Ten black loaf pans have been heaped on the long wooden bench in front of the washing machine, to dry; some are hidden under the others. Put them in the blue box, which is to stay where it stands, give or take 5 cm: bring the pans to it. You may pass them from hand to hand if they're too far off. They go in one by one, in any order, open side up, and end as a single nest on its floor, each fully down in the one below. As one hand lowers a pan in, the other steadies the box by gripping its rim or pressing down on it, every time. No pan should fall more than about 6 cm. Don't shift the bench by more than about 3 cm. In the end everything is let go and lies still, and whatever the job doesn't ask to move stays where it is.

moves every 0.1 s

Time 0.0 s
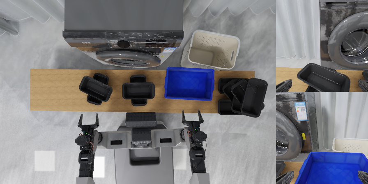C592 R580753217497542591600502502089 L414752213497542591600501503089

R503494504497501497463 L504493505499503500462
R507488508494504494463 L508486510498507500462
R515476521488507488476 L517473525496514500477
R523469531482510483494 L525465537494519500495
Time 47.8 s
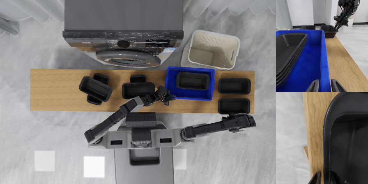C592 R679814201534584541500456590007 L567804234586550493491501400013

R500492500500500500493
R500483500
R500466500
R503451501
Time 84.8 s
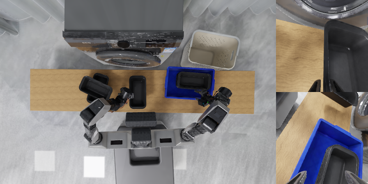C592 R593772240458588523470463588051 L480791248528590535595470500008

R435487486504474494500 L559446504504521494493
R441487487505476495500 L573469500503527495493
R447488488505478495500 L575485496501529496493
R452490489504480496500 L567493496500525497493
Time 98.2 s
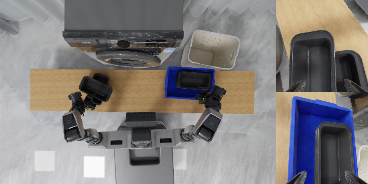C592 R601773247489593535508466594051 L411786238524593529457537418051

L497503494497498501500
L498503495
L498503494
L498503494
L498504494497499500500
L498504494497499500500
L498504494497499501500
L497503494497499501500
L498503494497499501500
L498503494497499501500
L498503495
L497510493
L497516492497498500500
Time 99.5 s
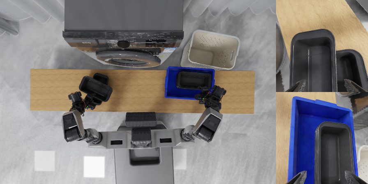C592 R601773247489593535508466594051 L411787239523592530457537418051

L498527490496498500500
L498535490496498500500
L500534490495499500500
L502530491495499500500
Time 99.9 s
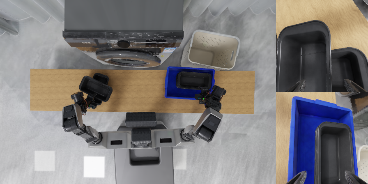C592 R601773247489593535508466594051 L411797239523592531458538418051

L503521493496499500460
L502516492496499500460
L500510492496499501463
L499506492496499501482
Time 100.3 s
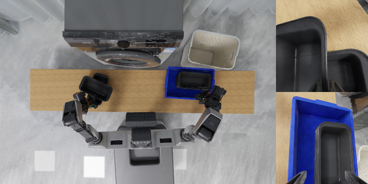C592 R601773247489593535508466594051 L412801239524592530458537417008

L499504493496499501493
L499504493497499501493
L499504493497499501493
L499504493497499501493
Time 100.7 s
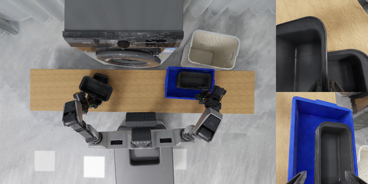C592 R601773247489593535508466594051 L412801239523592530459537417008

L499504493497500501493
L498504493497500501493
L498504493496499501493
L498504493496499501493
L498504493497499501493
L498504493497500501493
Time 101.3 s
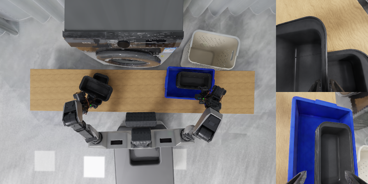C592 R601773247489593535508466594051 L412801239523593530459537417008

L498504493497500501493
L498495493497499501493
L498486493497499501493
R492499499500495500500 L501465493497501501493
R484498498500491500500 L502448498
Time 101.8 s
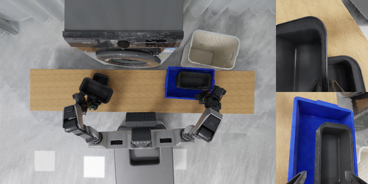C592 R599773247488593535504466594051 L413793236524594523458532415008

R465495497500482500500 L520446500503512501493
R451492495500474500500 L539455497503522501493
R439490493500468501500 L556476493501529501493
R435490492500465501500 L561491492500531500493
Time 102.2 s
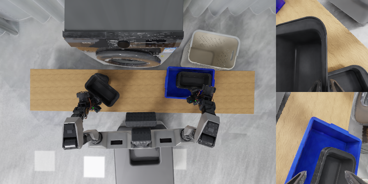C592 R581771244477593527471467590051 L429779235529594520435534432008

R434490492501465501500 L567499492499533499493
R436489493501467501500 L568501492499534500493
R437489492500466501500 L571502494499535501493
R435490493500465501500 L573503496498535501493
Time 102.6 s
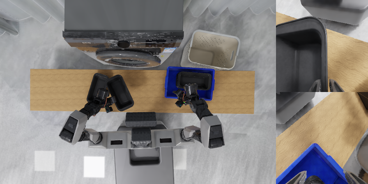C592 R557766242467593515434466567051 L455778234535594505412535468008

R434491492500465501500 L574503498498534501493
R433492490499464501500 L573504500499533501493
R441494491499468501500 L564504500499529501493
R449496493499473500500 L555505501499524502493
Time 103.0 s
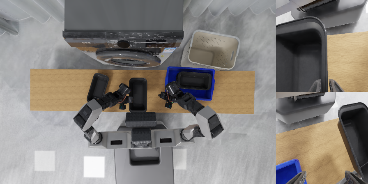C592 R534762239463593499412465531051 L482778235535593490407535507008

R465498495499482499500 L536505501499517502493
R476499497499488500500 L524504500499511502493
R489501498499494500500 L509503500499505502493
R495501499 L502503499
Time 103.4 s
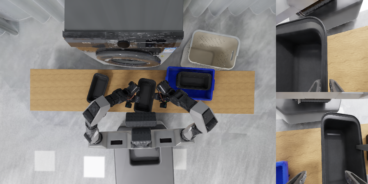C592 R526762238464593493408465519051 L491778235532593485408535519008

L497503499
L497503499
L497503498
L497502499
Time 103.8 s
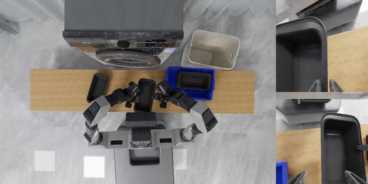C592 R526762237464593493408465518051 L491779235532594485408534519008

L497502499
L497502499
L497502499
L497502499
L497502499
L498501499
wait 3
R498507499
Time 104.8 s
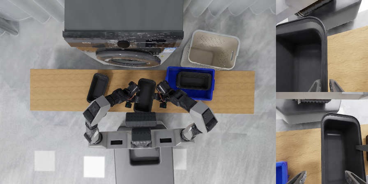C592 R525762238463593493408465518051 L491779235531594485408534519008

R496514499
R492526497500500501500
R488535496
R490534495499499500500
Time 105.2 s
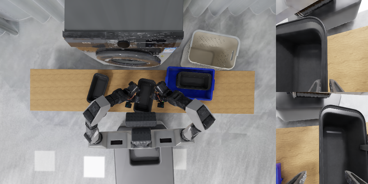C592 R522771238462592495409463518051 L491779235531594485408534519008

R491529495
R494520496499500500460
R496513497499500500460
R498507498500500500462
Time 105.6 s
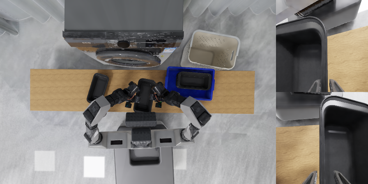C592 R520778236462592494409464518013 L491779235531594484408533519008

R499503499500500500480
R497500501500500501494 L502500501
R498499501500500501494 L502500502
R498499501500500501494 L502500502
R498499502 L502500502
R498499502 L502500501
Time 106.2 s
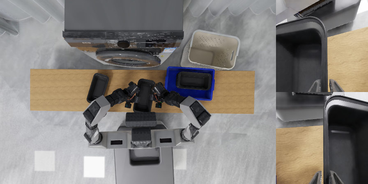C592 R520779236463593493408464518006 L490779234530594484408533519008

R498499501 L502500502
R498499501
R498499501 L501500501
R498499501 L502499501
R498499501 L502500501
R498499501
R498499501 L501500501501500499533
R498499501 L501499501501500499533
R504499502501502501494 L499490501500500500524
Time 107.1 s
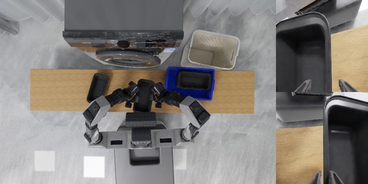C592 R520779236462592492408464518006 L491778235532594485408534519036

R511499502501505500494 L496482499499500501505
R525499502500511500494 L494462502
R535499503500516500494 L492446503
R547498504500522499494 L512457504493490497500
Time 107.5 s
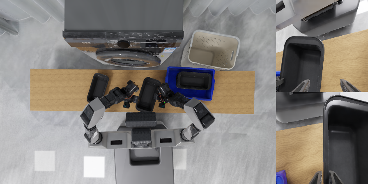C592 R529780236462592498413464533006 L490764236533593483408535515039

R554497505501525499494 L532477501486480494500
R558496506501527499494 L546509498481476495500
R558496507501528500494 L551529494478475496500
R557497508501528499494 L554537494477474495500
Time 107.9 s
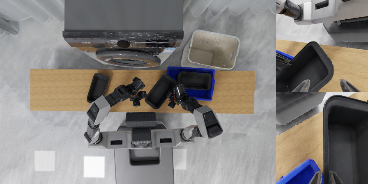C592 R550779239463592511430465562006 L508764237550583476415543471039

R558498509501529499494 L554538494477474494500
R557498509501529499494 L553536494478474494500
R557499510501529498494 L552538492478475495500
R557499512500529498494 L552538491478475495500
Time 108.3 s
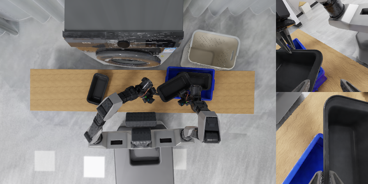C592 R571779243470593524458465584006 L531775238570568477441536427039

R557500513500530498494 L552539490477475495500
R555500514499529498494 L552539490477475495500
R552500514499527499494 L552540490478475495500
R543500512500522499494 L549543489482479496500
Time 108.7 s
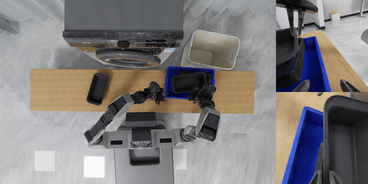C592 R590779248482593532492466594006 L552787237583553486477512404039

R536501509500519499494 L547544490485482496500
R524501507500513499494 L536543491490489498500
R517500506500508499494 L526541492495495500500
R509500503500504499494 L516531495498498501500
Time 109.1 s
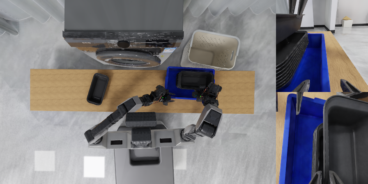C592 R598779251488593534506466594006 L565801235587548493491501400039

R505500500 L510522496
R503500499 L504513496499500502461
R503500500 L501507497499500502461
R502506500 L500504497499501502476
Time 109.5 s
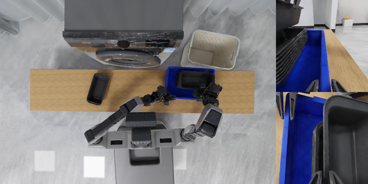C592 R599779251488593535507466594006 L567805235587549493491501400013

R502513500 L500502498500500501487
R501524498 L500501499500500500487
R500532496 L500502498500500500487
R500532496 L500503498
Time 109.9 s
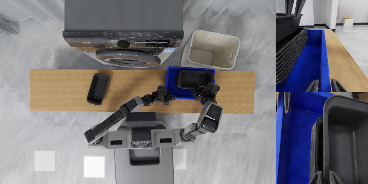C592 R599787252489592537507464593006 L567805235587549493492501400013

R500528496 L500504499
R500519497 L500503499
R499512498 L500503499
R498507497499499500530 L499504498
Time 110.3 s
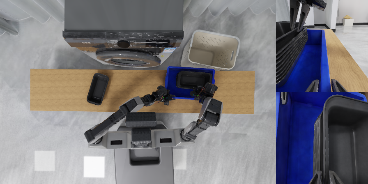C592 R600794252489593536507465593010 L567805235587549493492501400013

R498504497499499501530 L499504498
R499502496498500501522 L500503499
R501502497498501500505 L500503499
R500502497 L499504498
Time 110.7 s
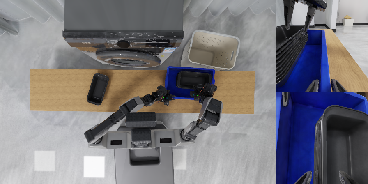C592 R599794252488593536507465593035 L567805235587549493492501400013

R501501497 L499504498
R501501497 L500503499
R501501497 L500503499
R501501497 L499504498
R501502497 L499504498
R500501498 L499504498
L500503499
L500503499
R501501498 L499504498
R501501498 L499504498
L500503499
